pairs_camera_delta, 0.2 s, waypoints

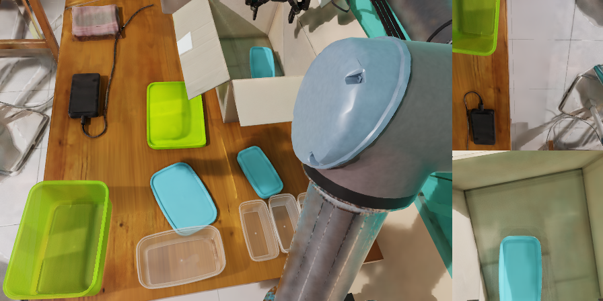R 116 -336 811, -11 40 91, -99 -5 -9, 88. L -464 -44 373, -19 2 98, -97 12 -19, 88. Camera 758, 10 -50 -86

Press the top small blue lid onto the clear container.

R: position x=-1 y=-1 z=-2 rotation rx=+0.4 ry=+0.0 rz=+0.1
